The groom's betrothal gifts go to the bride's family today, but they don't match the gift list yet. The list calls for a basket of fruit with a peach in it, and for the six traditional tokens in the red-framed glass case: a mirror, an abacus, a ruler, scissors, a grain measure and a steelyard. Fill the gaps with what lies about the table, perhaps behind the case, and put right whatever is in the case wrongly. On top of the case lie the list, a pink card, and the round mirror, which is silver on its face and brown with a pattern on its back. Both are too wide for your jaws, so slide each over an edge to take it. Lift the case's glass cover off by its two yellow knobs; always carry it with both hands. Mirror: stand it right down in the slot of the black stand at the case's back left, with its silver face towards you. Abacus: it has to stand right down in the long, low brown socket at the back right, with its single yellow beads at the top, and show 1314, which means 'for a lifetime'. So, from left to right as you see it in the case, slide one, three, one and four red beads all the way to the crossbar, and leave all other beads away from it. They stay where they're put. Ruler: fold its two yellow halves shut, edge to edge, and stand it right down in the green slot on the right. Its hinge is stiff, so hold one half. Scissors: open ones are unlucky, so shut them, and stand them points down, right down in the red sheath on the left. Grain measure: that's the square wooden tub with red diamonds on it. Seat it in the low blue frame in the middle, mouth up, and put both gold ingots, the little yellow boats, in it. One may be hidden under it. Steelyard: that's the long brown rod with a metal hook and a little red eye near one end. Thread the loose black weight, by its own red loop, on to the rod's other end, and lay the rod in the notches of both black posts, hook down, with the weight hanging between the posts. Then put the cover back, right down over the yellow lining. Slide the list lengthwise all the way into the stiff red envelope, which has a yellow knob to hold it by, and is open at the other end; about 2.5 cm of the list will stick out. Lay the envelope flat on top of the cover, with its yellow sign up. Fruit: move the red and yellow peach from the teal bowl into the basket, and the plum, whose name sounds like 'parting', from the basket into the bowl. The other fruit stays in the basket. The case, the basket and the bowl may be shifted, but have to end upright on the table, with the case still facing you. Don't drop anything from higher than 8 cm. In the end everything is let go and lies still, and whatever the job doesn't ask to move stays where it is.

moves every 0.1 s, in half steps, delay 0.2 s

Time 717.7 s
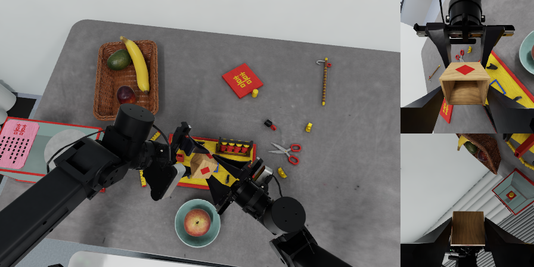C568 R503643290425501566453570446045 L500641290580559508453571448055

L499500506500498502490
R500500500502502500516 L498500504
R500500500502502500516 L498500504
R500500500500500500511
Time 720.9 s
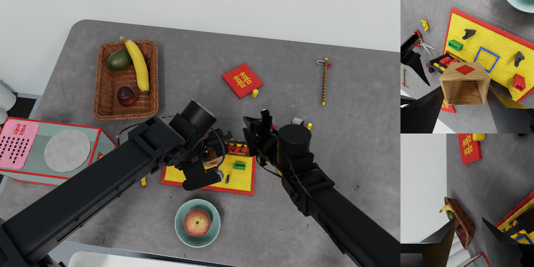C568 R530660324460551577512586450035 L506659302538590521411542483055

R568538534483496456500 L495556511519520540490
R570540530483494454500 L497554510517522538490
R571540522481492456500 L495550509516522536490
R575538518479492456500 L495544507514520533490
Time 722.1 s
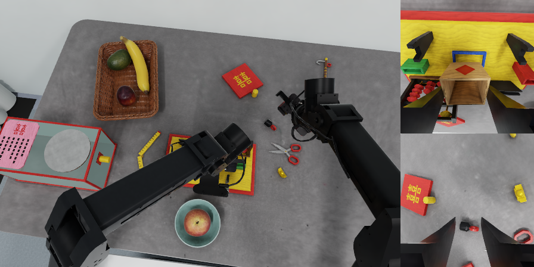C568 R567675336499588547571534438035 L507678304506594533401502512055

R550518480476486481500 L494504499
R542516481480490484500 L496502498
R534514482482490488500
R530512484485492490500
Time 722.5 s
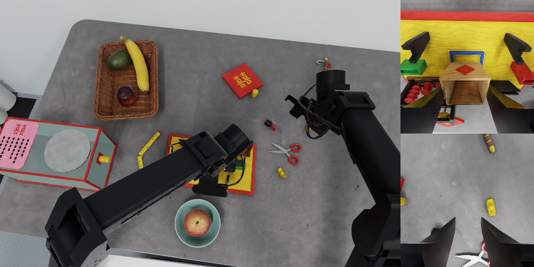C568 R577677334506594534580515443035 L506678305505594533401500513055

R529510489487494491500
R523510491489496493500
R521510490489496493500
R521510488489496493500
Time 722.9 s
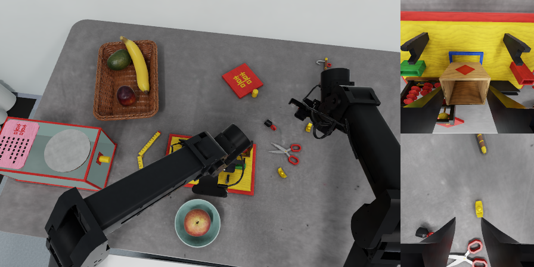C568 R582678332509596528584507447035 L506678304504594533401500513055

R523510489489496493500
R521508490491498495500
R515508492494500497500
R509506495
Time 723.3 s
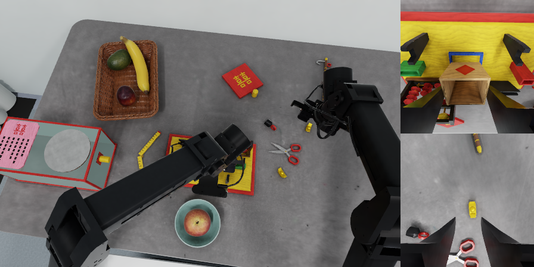C568 R584679331511596524586503449035 L506678304504594533401500513055

R508506497
R508506497
R508506497
R506508497
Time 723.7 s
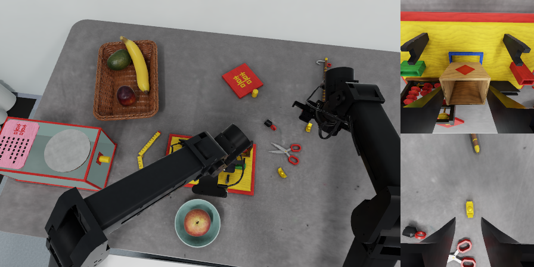C568 R585679330511597523587502450035 L506678304504594533401500513055

R506506497
R504502498
hold
hold
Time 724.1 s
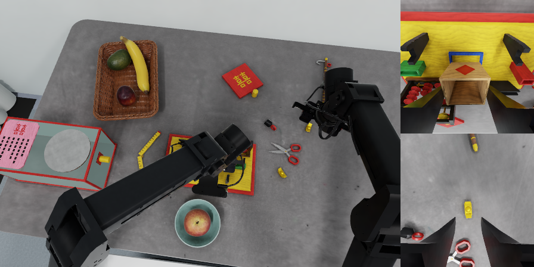C568 R586680330512597521586501450035 L506678304504594533401500513055

hold
hold
L500502498
L500504498502500502490
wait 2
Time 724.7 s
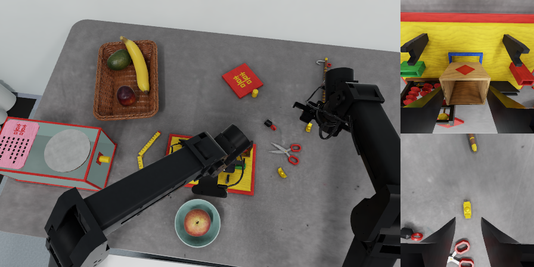C568 R586680330512597521586500449035 L506678304504594533401499513055

L500506502
L500510502
L500514502
L500516502
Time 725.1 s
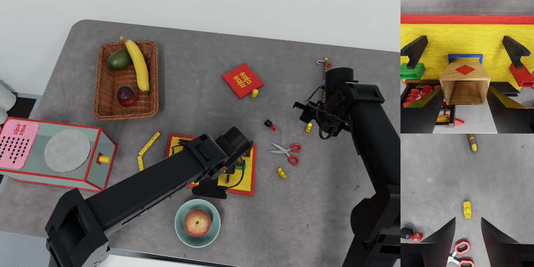C568 R586680330512597521586500449035 L506679304503594534401499513055

L500518502
L500518502
L500514502
L500510502
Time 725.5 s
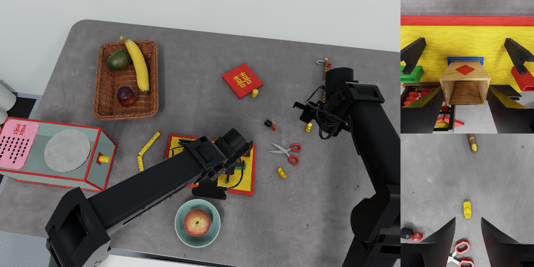C568 R586680330512597521586500449035 L506681304504594534401499513055

L500506502
L500506502
L498506502
L500506502
L500504502
hold
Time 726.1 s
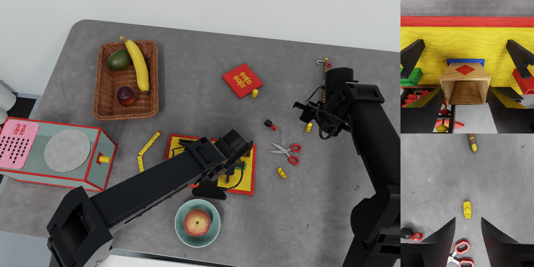C568 R586680330512597521586500449035 L506682304504594534401499513055

hold
hold
R500518504500494500500 L500500500500500500514
R503538508500486500500 L498500500500500500508
R503542512500486500500
